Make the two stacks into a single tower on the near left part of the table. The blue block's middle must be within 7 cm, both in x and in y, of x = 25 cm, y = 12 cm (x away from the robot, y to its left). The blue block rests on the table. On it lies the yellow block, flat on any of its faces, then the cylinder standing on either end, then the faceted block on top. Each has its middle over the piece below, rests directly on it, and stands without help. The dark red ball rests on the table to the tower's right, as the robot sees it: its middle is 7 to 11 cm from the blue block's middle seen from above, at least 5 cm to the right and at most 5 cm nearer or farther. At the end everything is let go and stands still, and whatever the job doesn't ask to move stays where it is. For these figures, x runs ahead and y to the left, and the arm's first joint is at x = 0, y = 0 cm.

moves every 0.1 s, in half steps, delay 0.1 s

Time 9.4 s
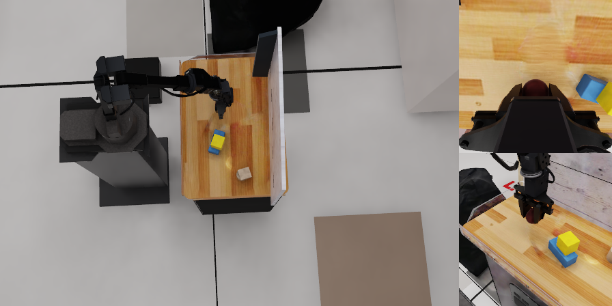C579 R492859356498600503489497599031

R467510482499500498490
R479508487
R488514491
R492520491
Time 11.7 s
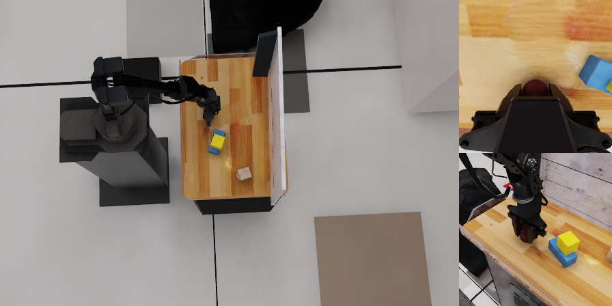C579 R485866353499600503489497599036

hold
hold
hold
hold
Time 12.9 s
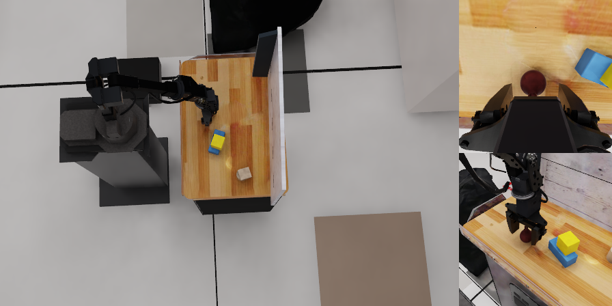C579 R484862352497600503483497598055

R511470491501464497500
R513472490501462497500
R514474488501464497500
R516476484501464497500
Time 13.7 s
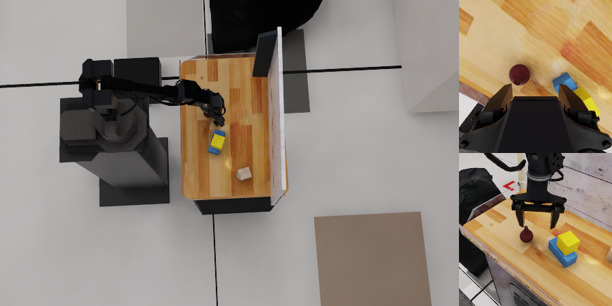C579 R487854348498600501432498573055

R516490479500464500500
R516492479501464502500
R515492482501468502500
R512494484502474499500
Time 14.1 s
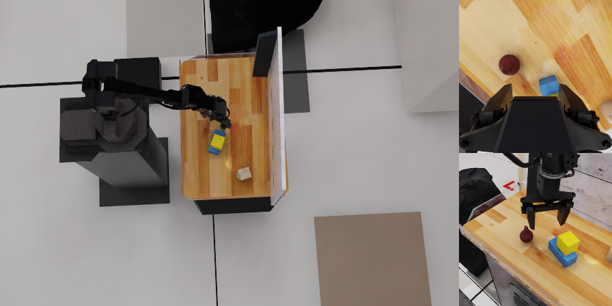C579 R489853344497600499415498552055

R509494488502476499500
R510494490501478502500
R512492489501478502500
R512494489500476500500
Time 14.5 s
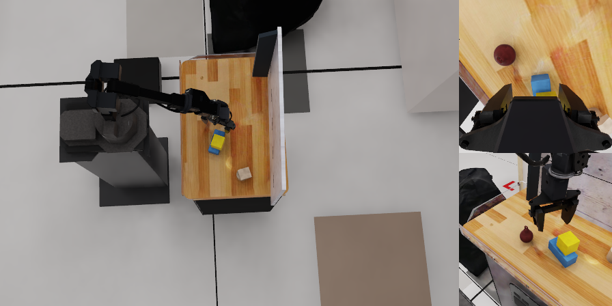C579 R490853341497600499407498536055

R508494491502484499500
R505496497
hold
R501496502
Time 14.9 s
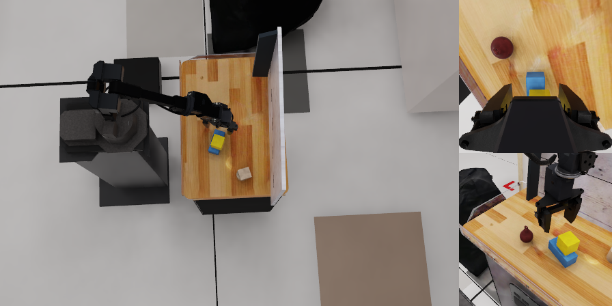C579 R490852340498600498404498527055

R503496501
R502496503
hold
hold
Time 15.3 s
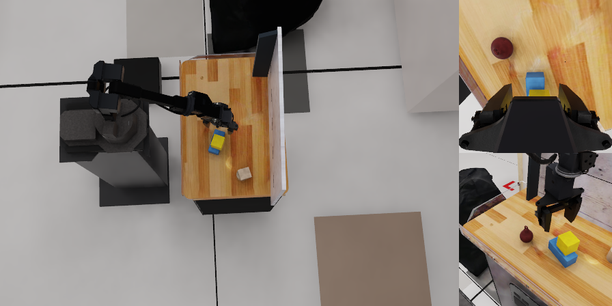C579 R491852340498600499404498527055

hold
R498526501
R496548500499500503500
R494554501
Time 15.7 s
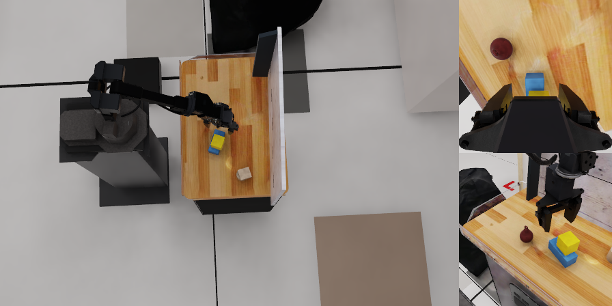C579 R491853340498600499404498527055

R491538500
R493530500
R497530502
R494532501
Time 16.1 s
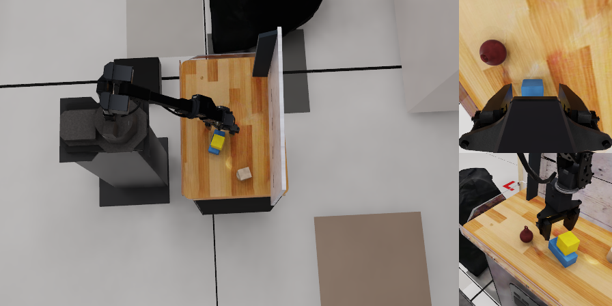C579 R492860340498600499404498527055

R494528501
R494524501
R494522501
R494520501
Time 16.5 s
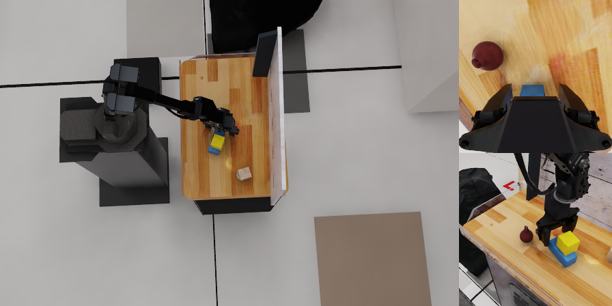C579 R491864340497600499404498527055

R496520500
R496518500
R494512501
R495506503
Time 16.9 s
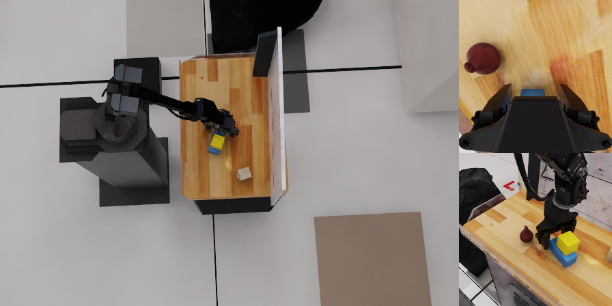C579 R491867340497600499404497527055

R496506500
R496506500
R496504500
R496504500
R497502502
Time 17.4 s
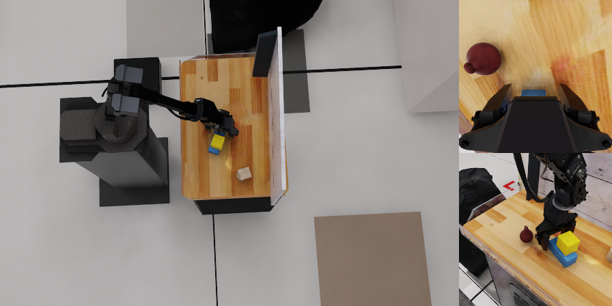C579 R491867340497600499404497527055

hold
hold
hold
hold
R500500500500502500460
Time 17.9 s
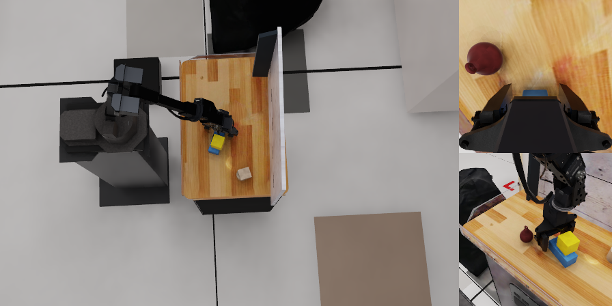C579 R491868340497600499404497527055

R500500500500502500460
R500500500500500500460
R500500500500500500472
R500500500500500500472
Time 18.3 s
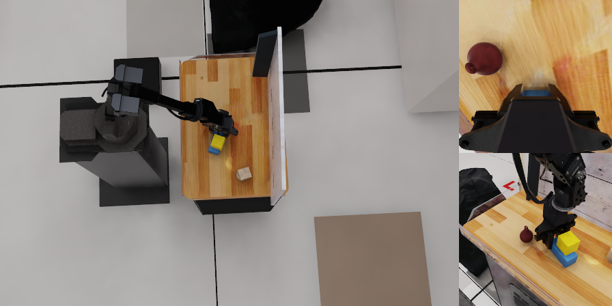C579 R491868340497600499404497527029

R500500500500500500472
R503462498
R510424497498500497490
R510438497
R514466497498500492490
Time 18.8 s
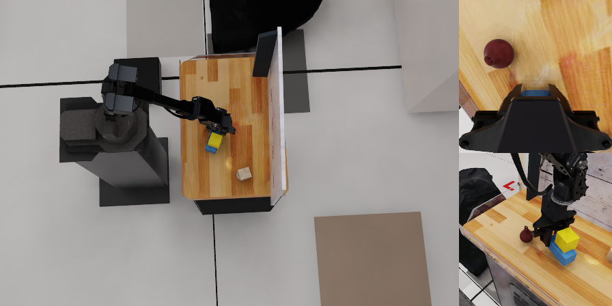C579 R489862340495600499404495527029

R505488497
R503490498
R503492498
R503492498
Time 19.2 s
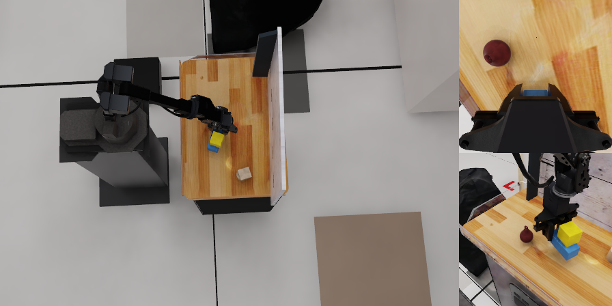C579 R490861340496600499404497527029

R505494497
R503494498
hold
hold
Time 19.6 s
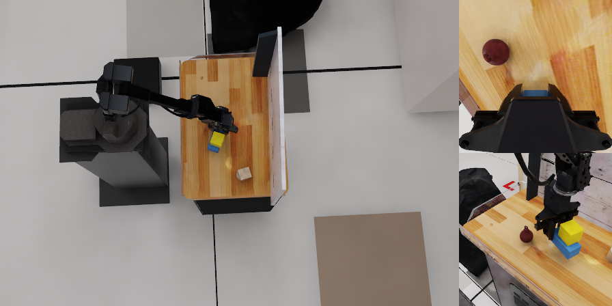C579 R491860340497600499404497527029

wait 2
R496474525
R489450550500498500490
R492448567501494497490
R491460577501492497490
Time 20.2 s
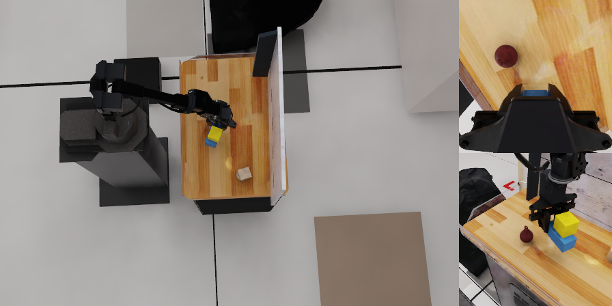C579 R489854344496600499405496530029

R490470575500492500490
R488482576500492500490
R487494581500494500490
R483502583500494500490
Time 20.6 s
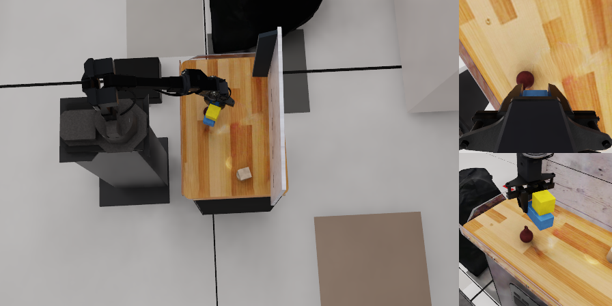C579 R488849357496600499405496530029

R488502560500492500490
R490504559500492500490
R492506567
R491508577502494499490
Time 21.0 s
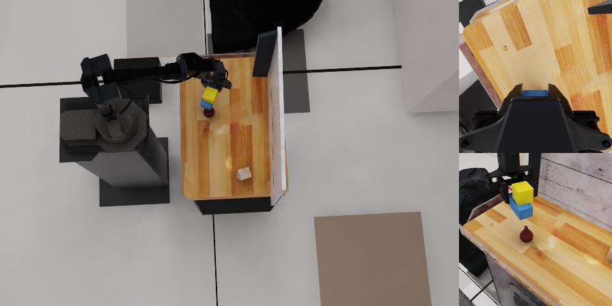C579 R486848369497600499404497529029

R487526574500492500490
R485542571500494500490
R489534545
R489542525499494503490
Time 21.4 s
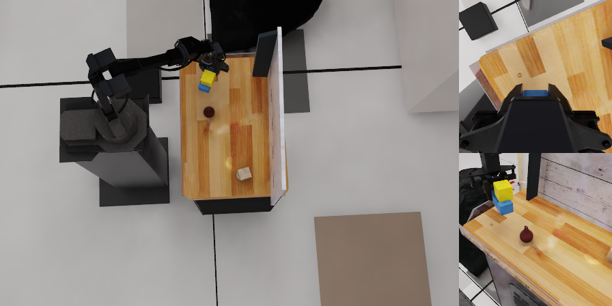C579 R484852381496600499404497528029

R493550511
R488556507
R485550506499500505490
R486536503
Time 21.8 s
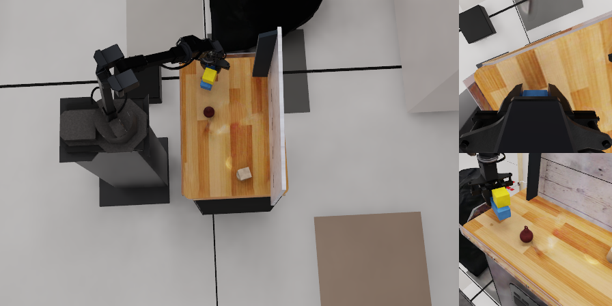C579 R485858384498600500404498527029

R490530503
R489530501
R489528501
R491528500
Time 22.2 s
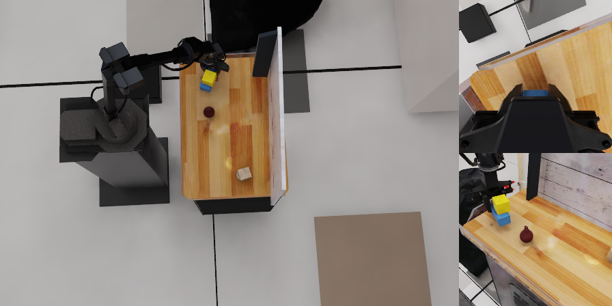C579 R484863384497600500404498527029

R491526500499496503490
R488526500
R490526499
R491520500
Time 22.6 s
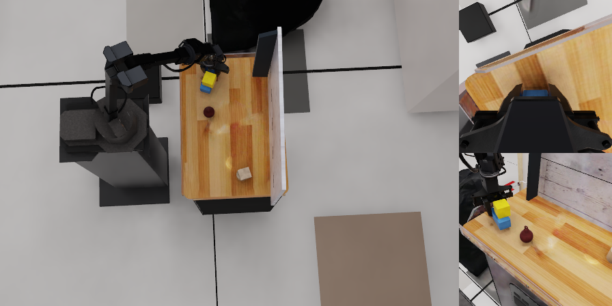C579 R484866384497600499404498527029

R489514501
R489510501
R491510500
R491510500
R491510500
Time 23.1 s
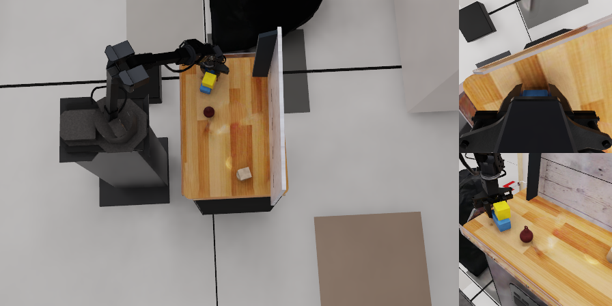C579 R484867384497600499404497527029

R494506501
R497504502
hold
hold
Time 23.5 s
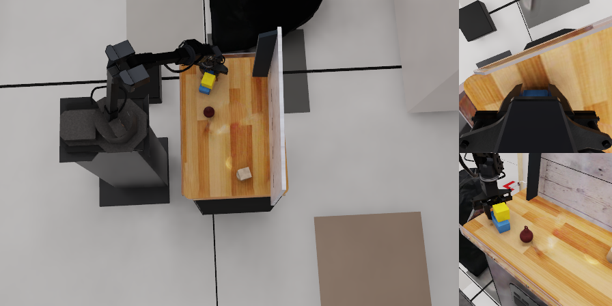C579 R483868384497600499404497527029

hold
R500500500500500500514
R500500500500500500514
R500500500500500500512
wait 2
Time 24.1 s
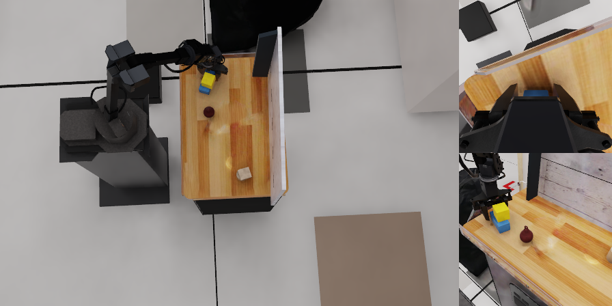C579 R483868384497600499404497527041

hold
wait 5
R504462502501504497514
R509424504501506497514
R516410488500516496508
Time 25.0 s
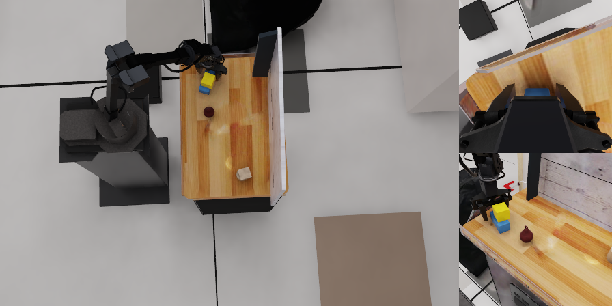C579 R482866383495600498404495527051

R523412475503526494500
R521438449501526497500
R524460429499528498500
R518480443499520498500
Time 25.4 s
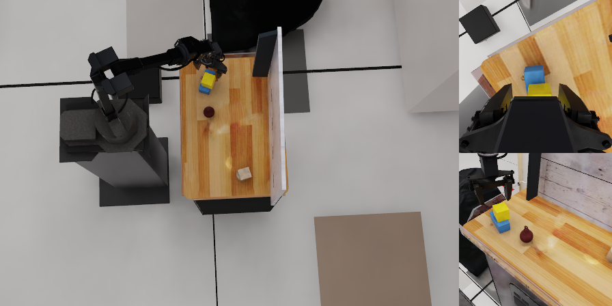C579 R484853379495600499408495538055

R520488442500520496500
R526492432500524496500
R530494419500528496500
R529494414499528498500
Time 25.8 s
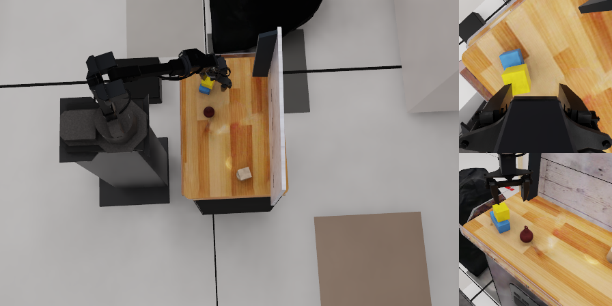C579 R488851369496600501414497551055

R529494414497528499500
R529494414497530499500
R521496440499520498500
R521496440500520500500
